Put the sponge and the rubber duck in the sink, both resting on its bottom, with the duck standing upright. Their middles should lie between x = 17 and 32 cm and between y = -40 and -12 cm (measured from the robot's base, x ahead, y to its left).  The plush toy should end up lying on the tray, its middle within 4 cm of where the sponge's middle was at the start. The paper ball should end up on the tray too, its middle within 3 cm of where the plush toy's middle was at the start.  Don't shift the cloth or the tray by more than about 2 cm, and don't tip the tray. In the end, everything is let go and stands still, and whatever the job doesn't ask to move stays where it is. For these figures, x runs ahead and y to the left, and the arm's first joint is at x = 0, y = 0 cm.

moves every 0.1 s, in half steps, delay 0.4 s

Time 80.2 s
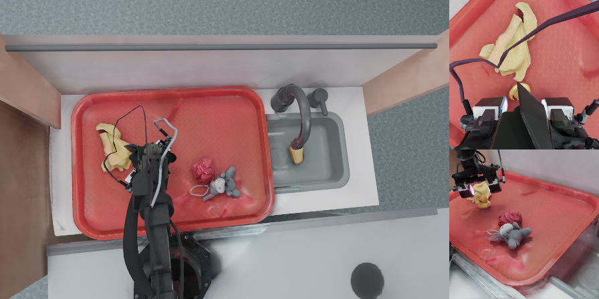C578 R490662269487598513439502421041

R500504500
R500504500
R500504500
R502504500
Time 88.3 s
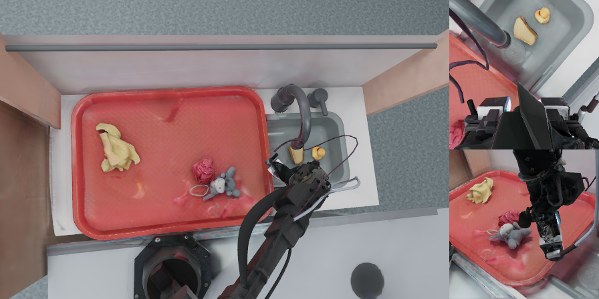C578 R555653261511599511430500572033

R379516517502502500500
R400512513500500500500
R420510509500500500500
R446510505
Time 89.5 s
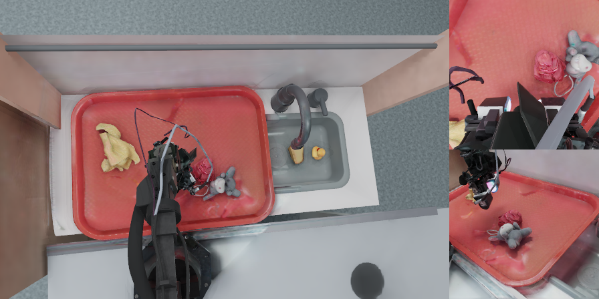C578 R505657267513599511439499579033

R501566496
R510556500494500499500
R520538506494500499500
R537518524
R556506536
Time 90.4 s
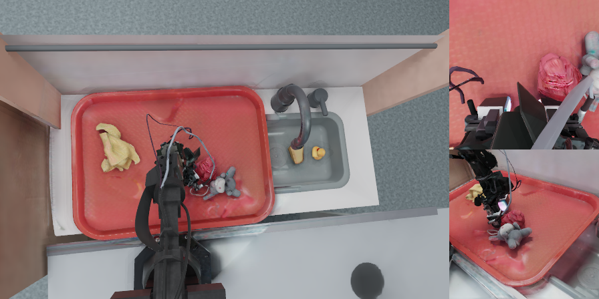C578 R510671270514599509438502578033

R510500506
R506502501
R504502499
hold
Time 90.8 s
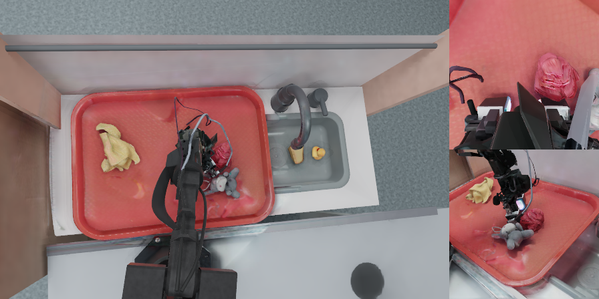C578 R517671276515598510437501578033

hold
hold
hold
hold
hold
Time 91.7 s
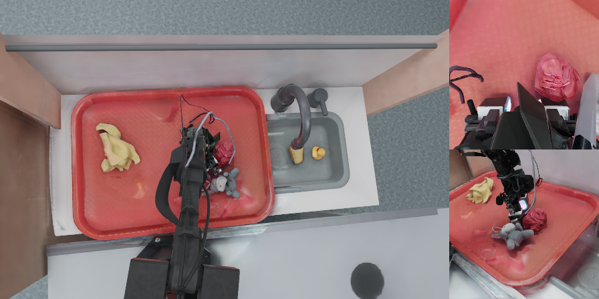C578 R518671276514598510438501579033

R478432478
R489436472504512499500
R503446462502526500500
R514466454500538500500
R519480452502542500500
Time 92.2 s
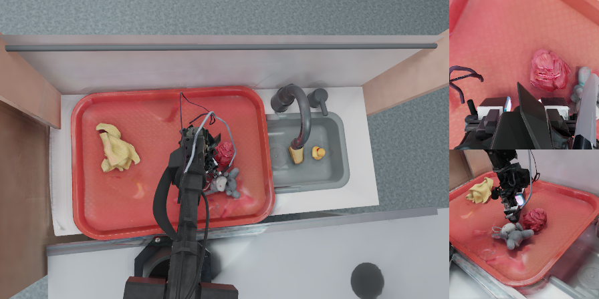C578 R517665275514599509440501580033

R519488458500534500500
R513492470500522500500
R506496484500510500500
R504498491
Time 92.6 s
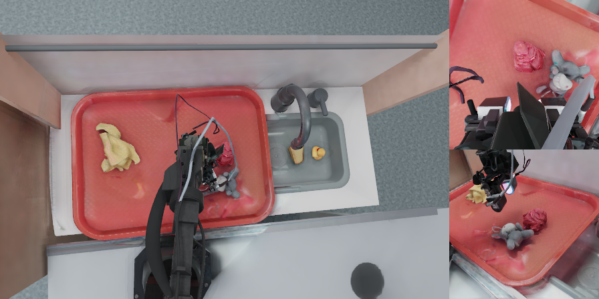C578 R517656268516598507456500590033

R501498496
R499500494
R499498494
R499498494
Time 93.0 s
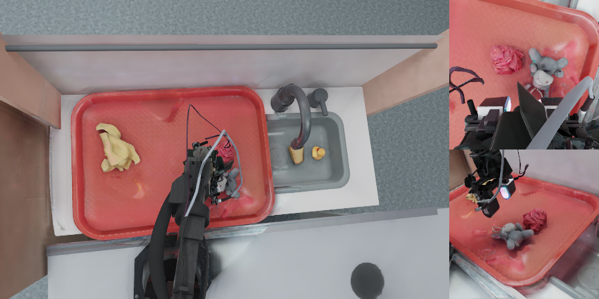C578 R520655264516599505468500595033

hold
hold
hold
hold
hold
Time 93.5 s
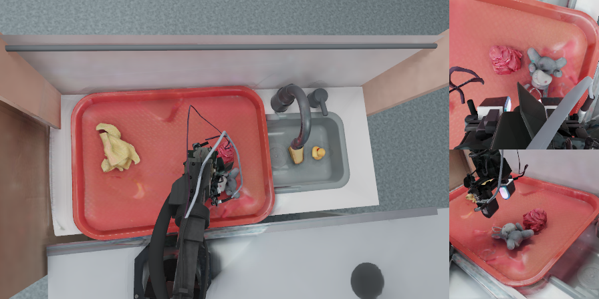C578 R520655263516599505468500595033

hold
R511506495500500500513
R524514488500500500513
R537528481501500498507
R542540478
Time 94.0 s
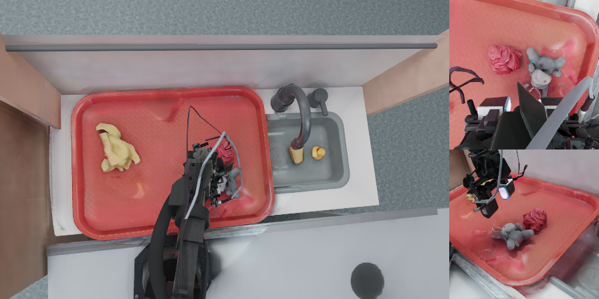C578 R520655263516599505469500595033

R527544483
R513542493
R504536499
R504528499
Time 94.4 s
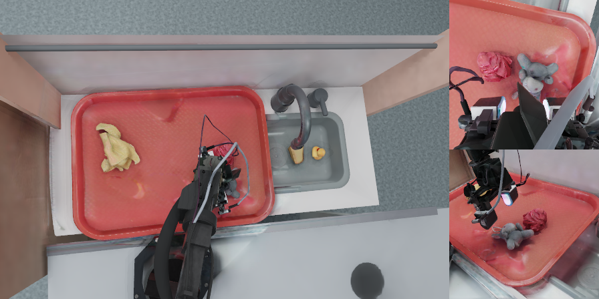C578 R524658260516598506470499596045

R504518499
R502508500
R502504501
R502504501
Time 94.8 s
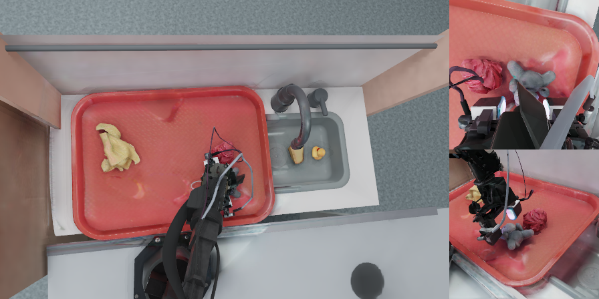C578 R526665259517598506470499595045

R502504500
R502504501
R502504500
hold
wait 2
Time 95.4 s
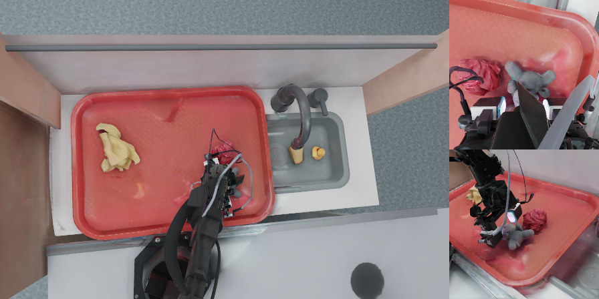C578 R527666259517598506470500595045

hold
R500502500500500500468
R500502500498500500468
R500500500500500500481
R500498500500500500494
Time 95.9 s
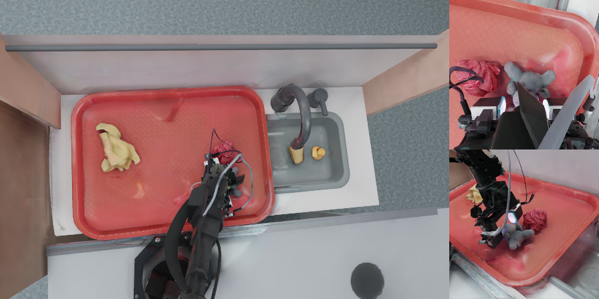C578 R527666259517598506470500595045

R500500502500500500494
R500500500500500500494
R500500500500500500504
R500500500500500500490
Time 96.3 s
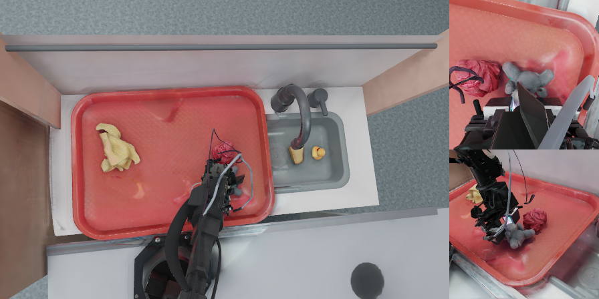C578 R527666259517598505470500595021

hold
R500498502500500500504
R500482500
R500466500500500500505
R493438506
R490412517504498501500
R469422542508494500500
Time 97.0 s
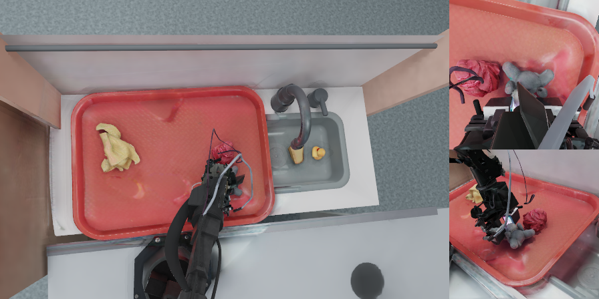C578 R527666258517598505470501595021

R448444560506492501500
R424470580502488501500
R409488594502488501500
R403502593499486502500
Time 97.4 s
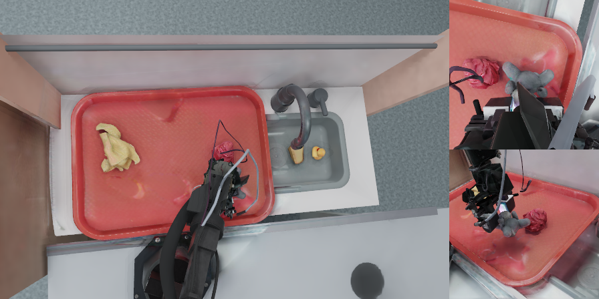C578 R526656258517599502470504595021

R404502591496486501500
R418514577498490500500
R431528566498490500500
R454554540498492500500
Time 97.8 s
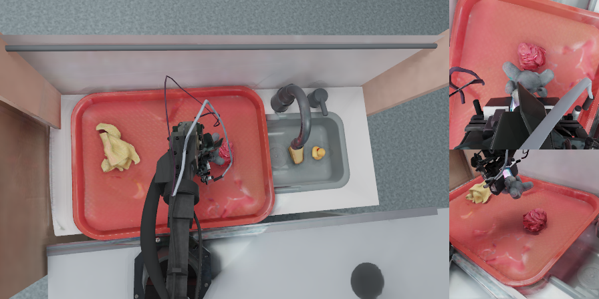C578 R512650275517598507465500594021

R471570525
R483564508
R492550500
R494532499
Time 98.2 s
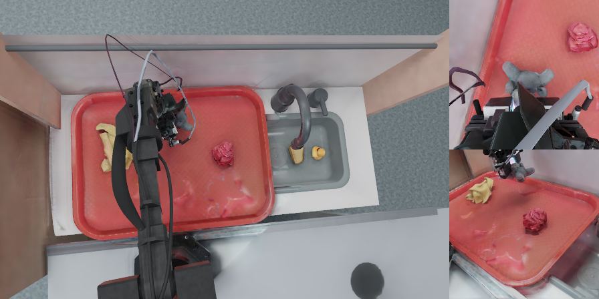C578 R498654289517598507459501591021

R495526497
R495516497
R495506497
R493502497
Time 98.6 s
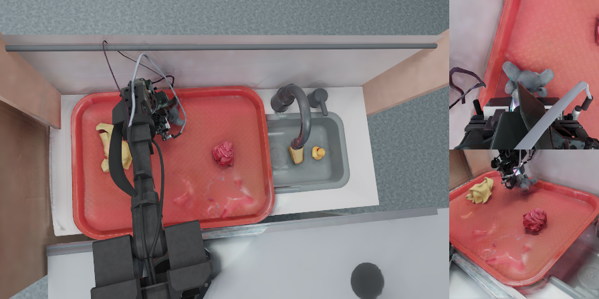C578 R496664293515599508459499591021

R496502499
R496502499
R493502497
R494502499
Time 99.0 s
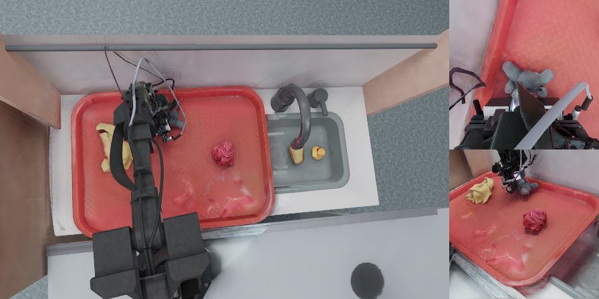C578 R496666293515599507459499591021

hold
R500502500498498500519
R500500500498498500519
R500500500500500500512
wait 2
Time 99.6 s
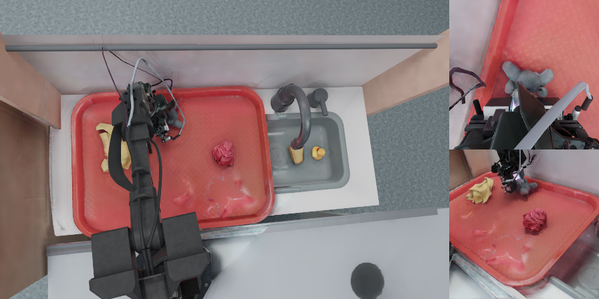C578 R495666292515599508458499591024

hold
hold
hold
hold
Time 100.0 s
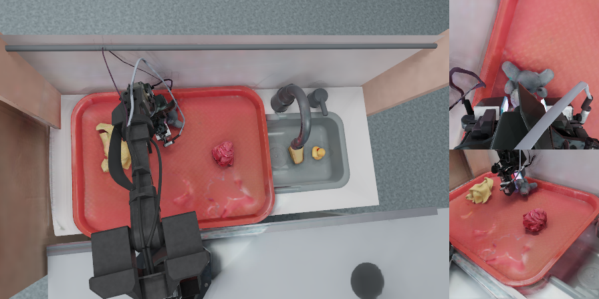C578 R495667292515599507458500591040

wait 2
R500482502
R502466501500498500500
R522448499496482507500
R542428496495466512500
R576446492492448518500
R600470489487432522500
R608492480480432519500
R602502480477432516500
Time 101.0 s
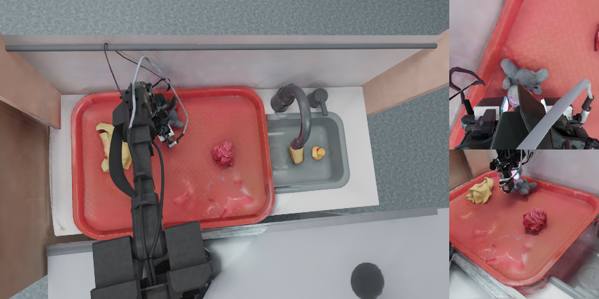C578 R497662290513599504445504583040

R585506484480444511500
R569510488481456509500
R547506491486470503500
R534502494490482502500
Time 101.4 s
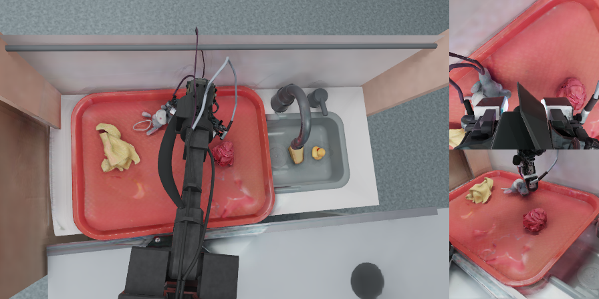C578 R516656288500600496409502542040

R518500496494492501500
R510500498
R504500499
hold
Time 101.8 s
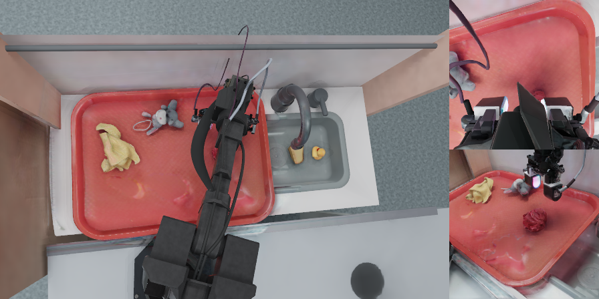C578 R527657286498599485401500513040

R503500497
R503500497
R504500499
R504500499
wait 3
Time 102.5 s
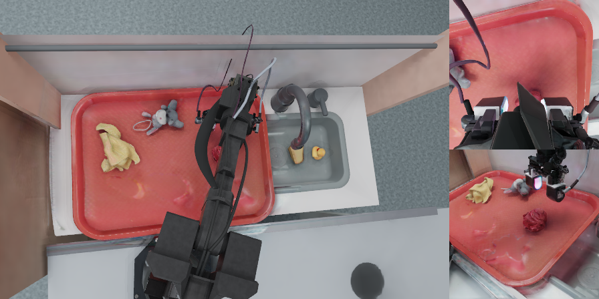C578 R528657286498599483401500510040

R509512494500500500492
R518526488500500500492
R513552487
R507570494
R497562480
R495542468
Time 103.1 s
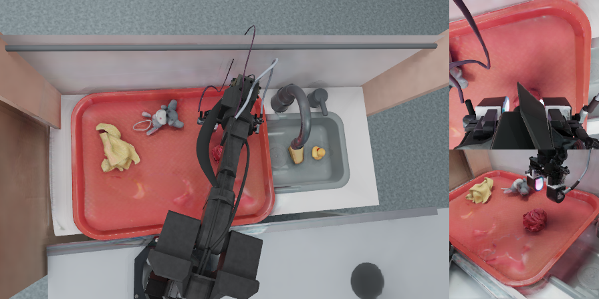C578 R530658285498599483401500511035

R491518447
R492506430
R492498432
R495496446
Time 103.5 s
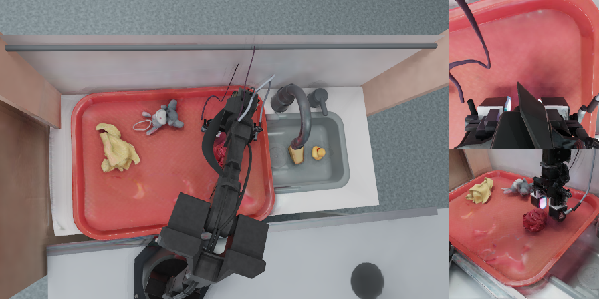C578 R531669283498598483401500511032

R496496464
R496496476
R500496490
R501498498
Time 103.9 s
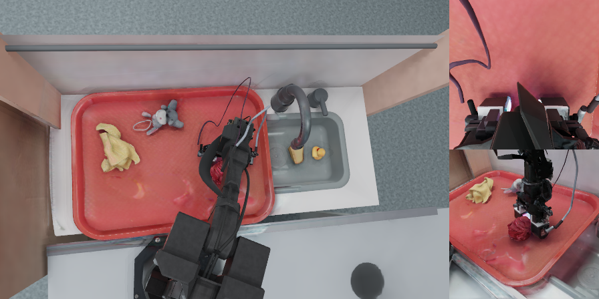C578 R530672270497598480401499512032

R502498501
R501496504
R501496504
hold
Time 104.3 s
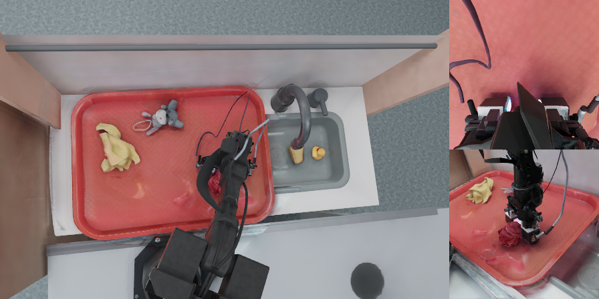C578 R529671265497598480401499512032

hold
hold
hold
hold
R499480513500500500514
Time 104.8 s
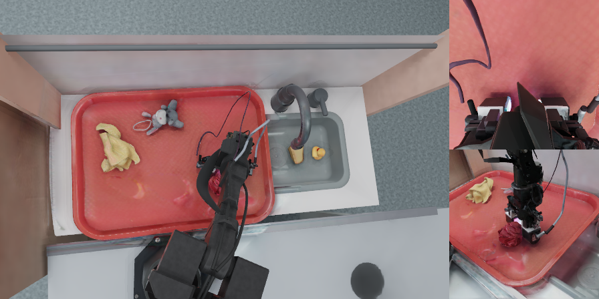C578 R529671266497598481401499511032

R498460525500500500514
R497426532500500500508
R496400536
R488400528
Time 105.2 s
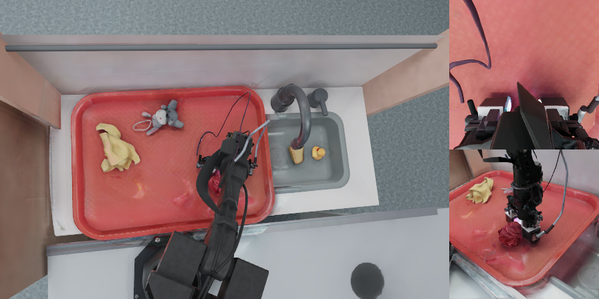C578 R529671266497598482401499511035

R479414517
R477442508
R481460505
R486480503
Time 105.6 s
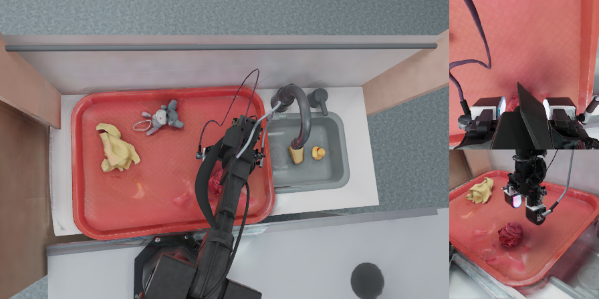C578 R530657269498598480401500510046

R491492504
R492496502
R493496504
R492498502
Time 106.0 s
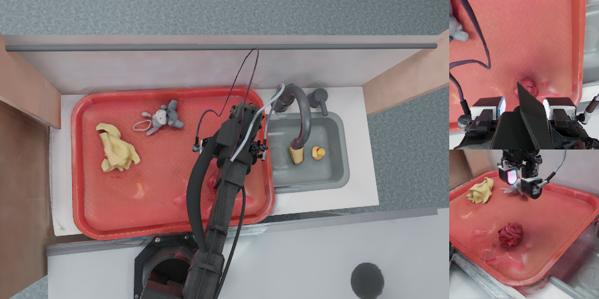C578 R528646271499598481400501510046

R494498501
hold
hold
hold
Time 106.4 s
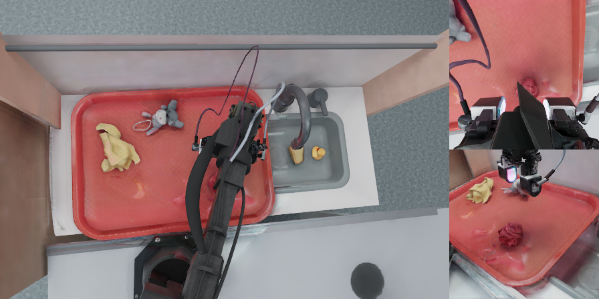C578 R527646271499598481401501510046

hold
hold
hold
hold
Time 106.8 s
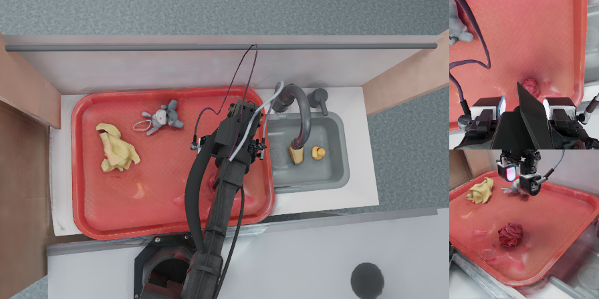C578 R527646271499598481401501511046

hold
hold
hold
hold
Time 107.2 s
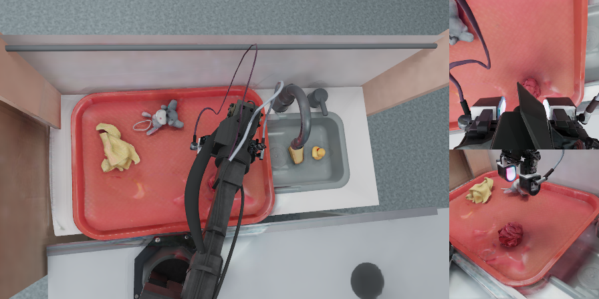C578 R526646271498598481401500511046

hold
hold
hold
hold
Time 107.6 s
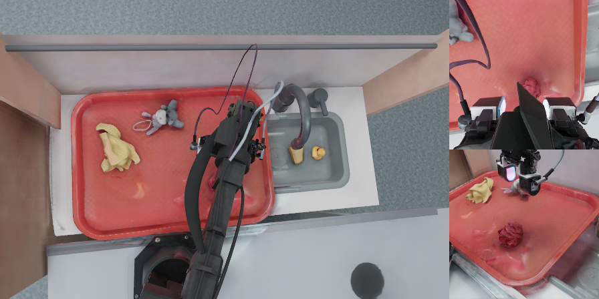C578 R526646271498598481401500511046

done
